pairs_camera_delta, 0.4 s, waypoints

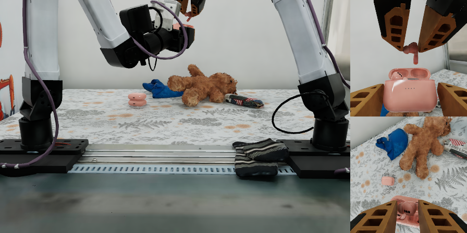R 41 -314 926, -5 62 78, 90 36 -23, 22. L 12 -255 914, 50 -45 73, 86 29 -41, 60. Camera 263, 0 -96 -27

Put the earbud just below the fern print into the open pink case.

R: position x=-2 y=+33 z=-9 rotation rx=-4.1 ry=-0.1 rz=-3.3 grip=-6 | L: position x=+1 y=+2 z=+1 rotation rx=-0.4 ry=+0.0 rz=+0.4 grip=-10
